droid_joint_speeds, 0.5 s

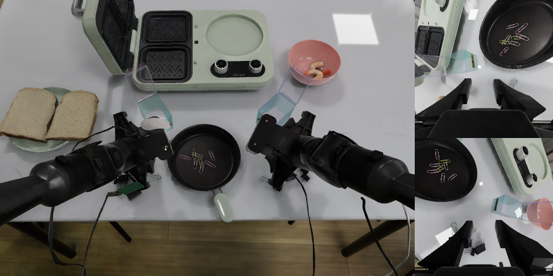R joints 27 89 -42 -25 15 -14, 322 -140 71, 52 16 -84, 79 -46 40, 42. L joints -30 92 -39 41 7 8, 327 143 58, 55 -17 -82, -82 -30 -49, 41. Camera 17 10 680, 47 0 -88, -1 -100 0

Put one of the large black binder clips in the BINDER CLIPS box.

[0.08, 0.26, -0.52, 0.54, 0.86, -0.50, 0.52, -0.14, 0.16, -0.49, -0.79, 0.88, 0.82, 0.52]
